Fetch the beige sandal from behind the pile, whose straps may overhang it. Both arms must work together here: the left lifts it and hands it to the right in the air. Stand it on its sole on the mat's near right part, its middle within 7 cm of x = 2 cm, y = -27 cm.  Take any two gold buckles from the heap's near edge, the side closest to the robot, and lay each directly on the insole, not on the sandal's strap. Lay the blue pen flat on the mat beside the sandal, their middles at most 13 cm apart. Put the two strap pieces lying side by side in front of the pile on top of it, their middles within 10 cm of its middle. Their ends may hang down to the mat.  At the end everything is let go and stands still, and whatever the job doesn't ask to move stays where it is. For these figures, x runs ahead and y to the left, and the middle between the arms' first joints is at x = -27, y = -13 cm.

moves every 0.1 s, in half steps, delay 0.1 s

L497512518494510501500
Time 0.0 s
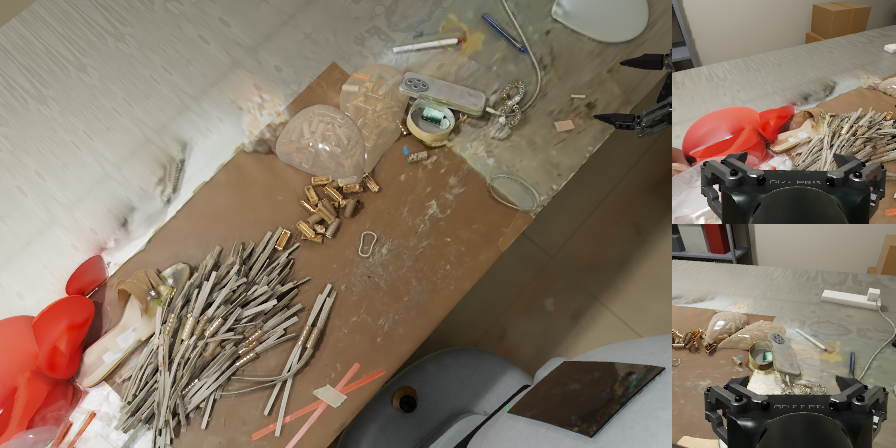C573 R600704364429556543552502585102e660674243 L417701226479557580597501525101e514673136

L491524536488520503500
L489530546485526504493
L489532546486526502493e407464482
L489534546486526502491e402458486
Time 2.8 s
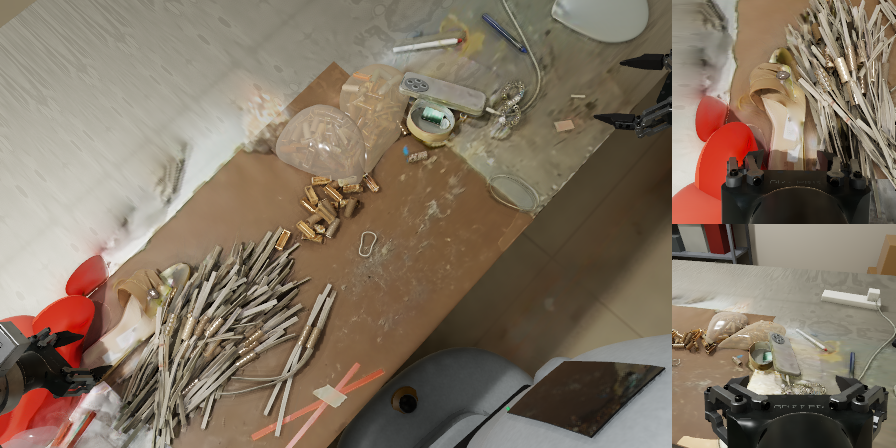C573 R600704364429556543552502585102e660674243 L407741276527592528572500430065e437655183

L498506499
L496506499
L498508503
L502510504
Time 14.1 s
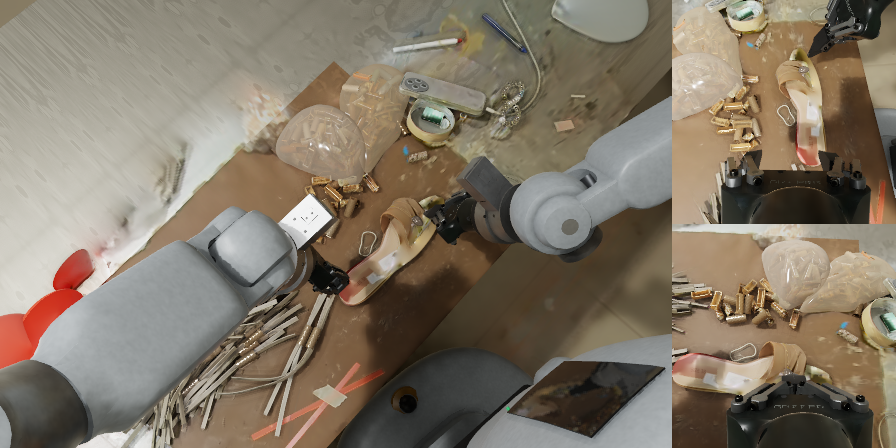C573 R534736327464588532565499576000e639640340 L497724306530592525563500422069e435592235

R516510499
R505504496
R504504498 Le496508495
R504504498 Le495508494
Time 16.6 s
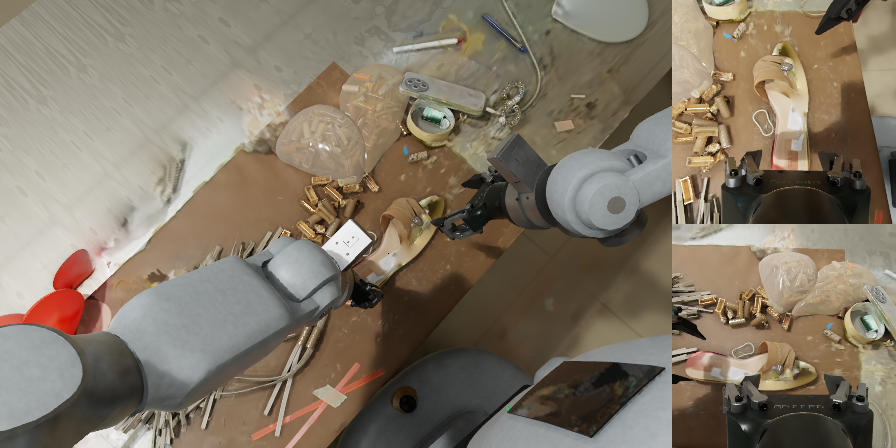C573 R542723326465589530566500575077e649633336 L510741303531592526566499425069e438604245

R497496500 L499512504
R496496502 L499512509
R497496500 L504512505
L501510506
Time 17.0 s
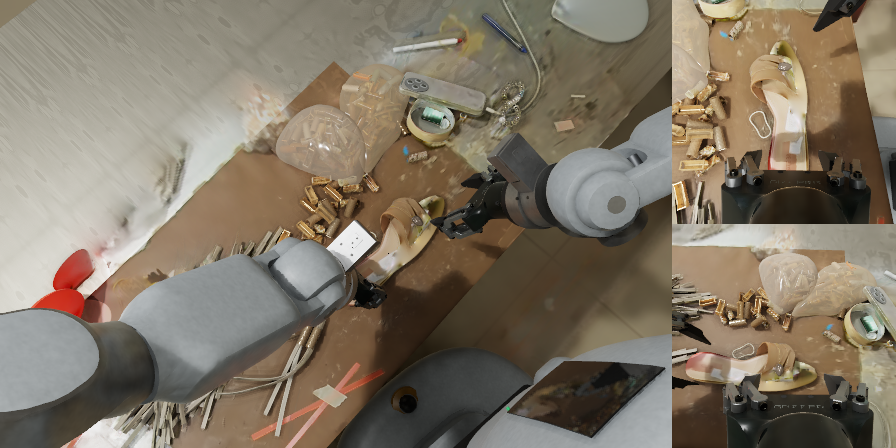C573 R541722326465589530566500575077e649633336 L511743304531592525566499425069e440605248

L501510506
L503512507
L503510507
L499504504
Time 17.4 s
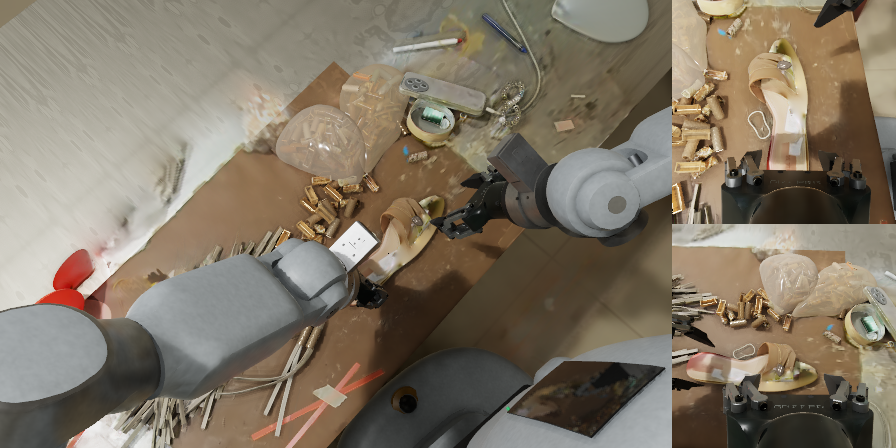C573 R541722326465589530566501575077e649632336 L512745304531592525566499425069e440607249

L498500506
L499500504
L499500504
L499500504
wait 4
L502516504
L504532508500498500500
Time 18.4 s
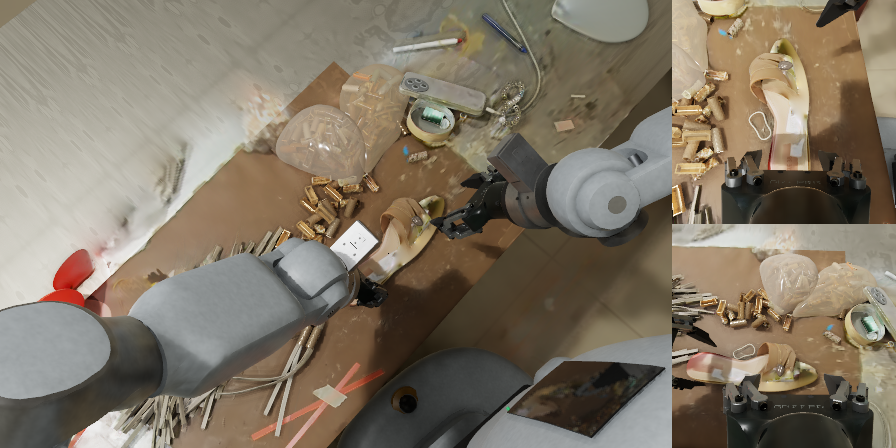C573 R541722326465589530566501575077e649632336 L512746305531592526566499425069e441608250

L505536506
L505532506
L504528508
L505528506
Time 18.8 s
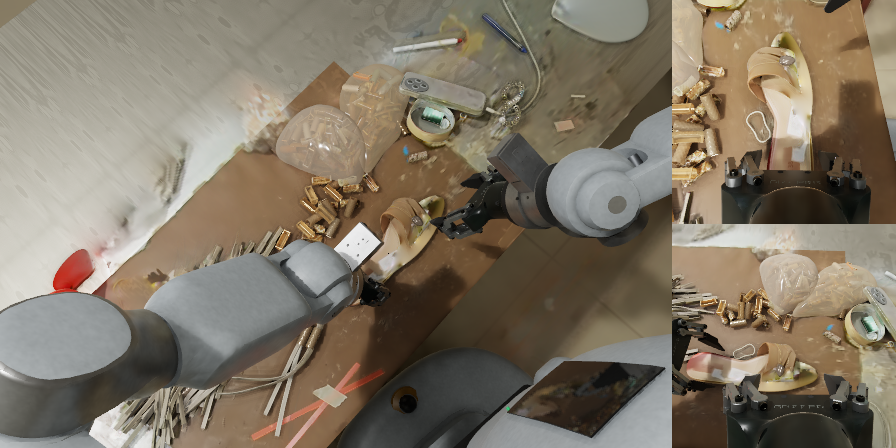C573 R541722326465589530566501575077e649632336 L514752306531592526567499426069e442613252

L502516504500500503460e498522499
L502506501499500502460e496514495
L500498503500500500460
L497500500500500500460
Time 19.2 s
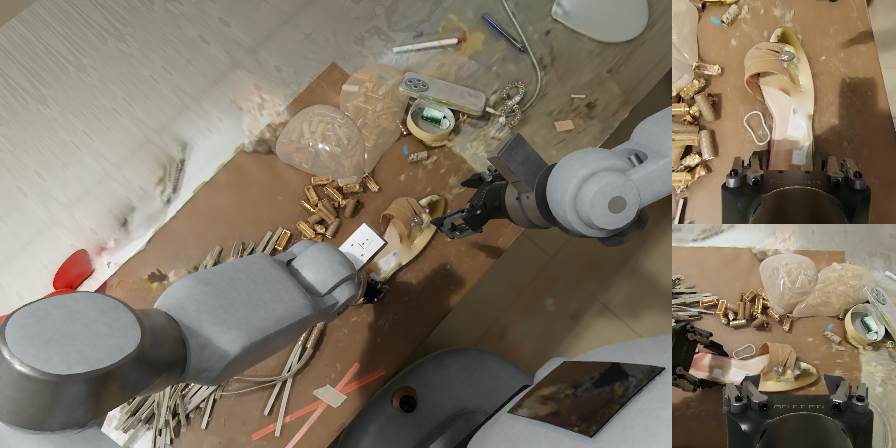C573 R541722326465589530566501575077e649632336 L514755307530592526567499425055e443616253

L498500499500500500460
L498500499500500500460
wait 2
L504474498
L508448496
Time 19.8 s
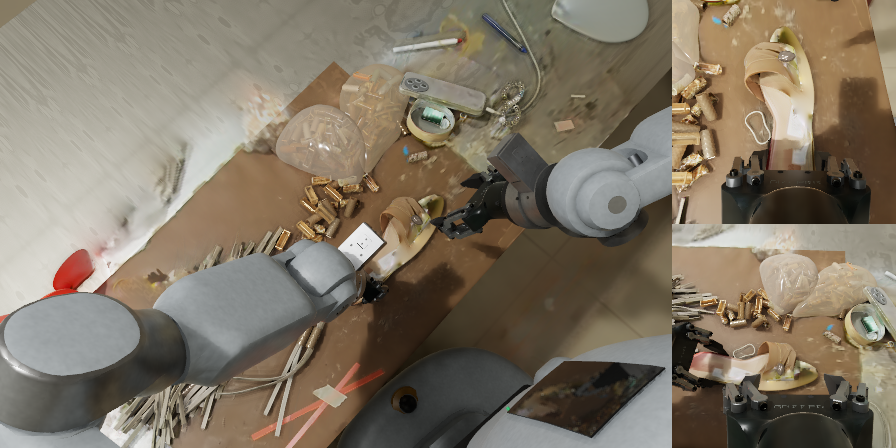C573 R541722326465589530566501575077e649632336 L514754307529592526567499426055e443615253

L527430493501506498490
L545428483501510498490
L537434483501508498490
L521442491
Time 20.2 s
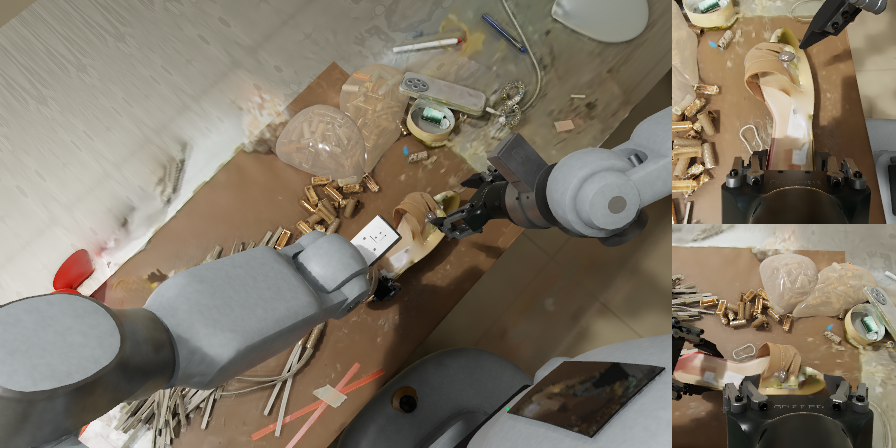C573 R541722326465589530566501575077e649632336 L519742305531592525564499423055e442608251

L505468496
L506488499
hold
hold
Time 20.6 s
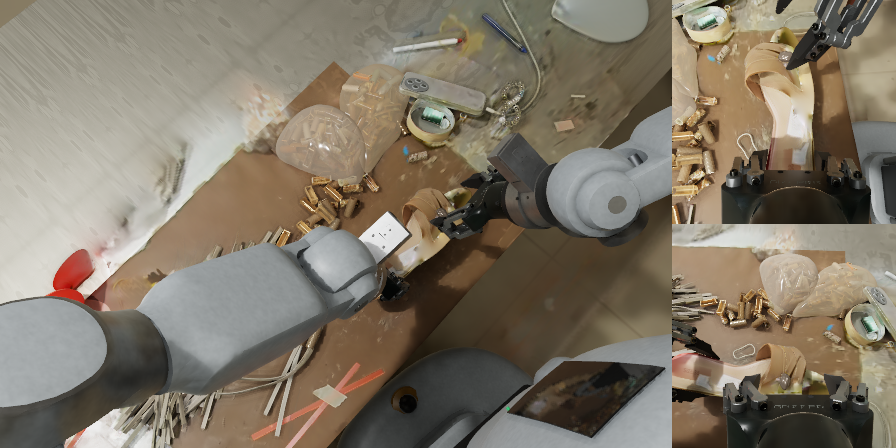C573 R541722326465589530566501575077e649633336 L520736304531592525563500422055e441604250

hold
R488520506
R479540512
R477552515
R481554513501498498500 Le514480515
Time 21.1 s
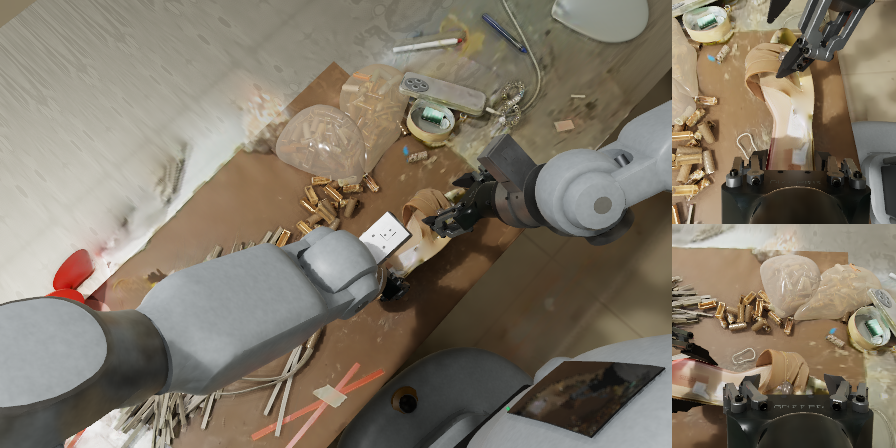C573 R538726327464588531566501575077e646635337 L520736304531592525563500423055e441604250

R489534509501498498460 Le514480515
R500516500498500499460
R500504497498500499460
R501502498500500500460
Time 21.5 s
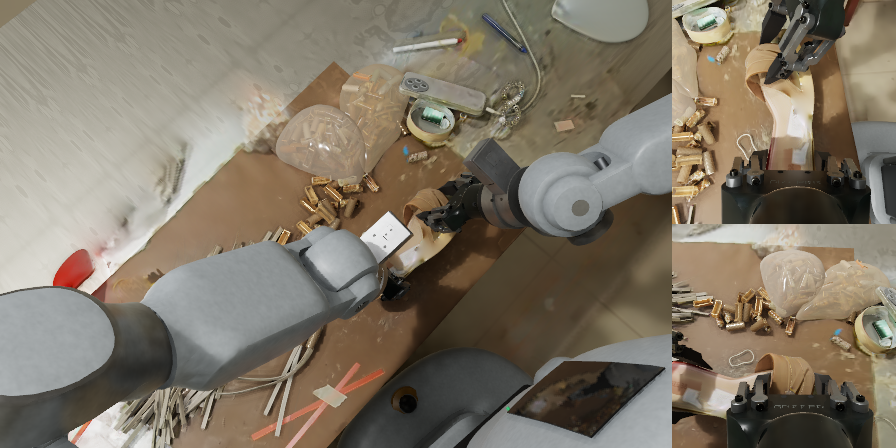C573 R536731329464588530565500576052e643637338 L521736304531592525563500422055e443602251

R500502500500500500460
R500502500500500500460
L498500499500500500515
L498500499500500500515
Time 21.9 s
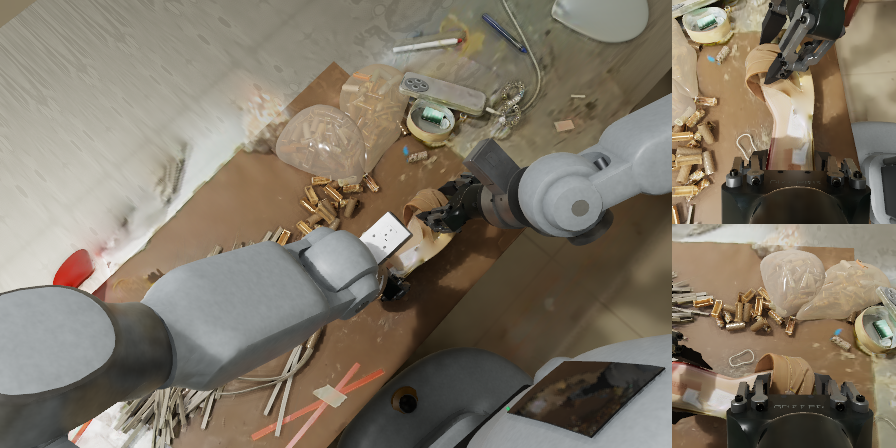C573 R536731329464588530565500576052e643637338 L521736304531592525563500423055e443602252

L500500500500500500513
L500500500500500500505
hold
hold
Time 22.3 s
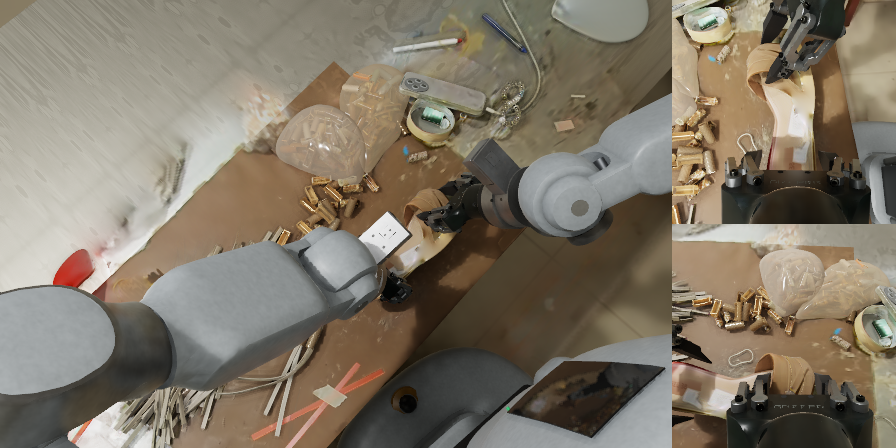C573 R536732329464588530565500576052e643638338 L520736304531592525563500423069e443601252

hold
R504524498
R510548497
R527554493502502497490
R540546489e518520481
R542542486502500497490e522516479
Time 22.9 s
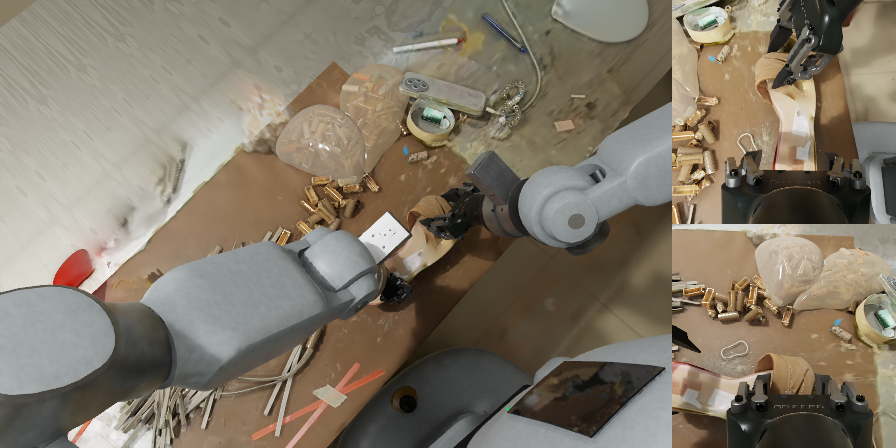C573 R539739328465588532566499576052e644640337 L520736304531592525563500423069e443601252

R544540490 Le509490509
R526536494 L491502509499514502500e514482515
R515536496 L483504517499526504500
R503520502501502498519 L469504532501530508495
